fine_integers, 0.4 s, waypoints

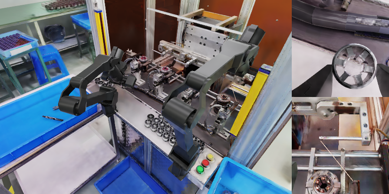R 355 -220 395, 76 2 -65, 2 -100 0, 86. L 147 286 192, 49 20 -85, 36 -93 -1, 31. Camera -338 -377 785, 54 54 -65, 71 -71 0
35476,-21973,39494,-28463,-235,-13008,8600,14685,28600,19169,-28706,-5278,-8134,3069

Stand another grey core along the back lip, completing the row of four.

35475,-21972,39516,-28462,-235,-13011,8600,13519,35595,17328,-26105,-10860,-7426,0
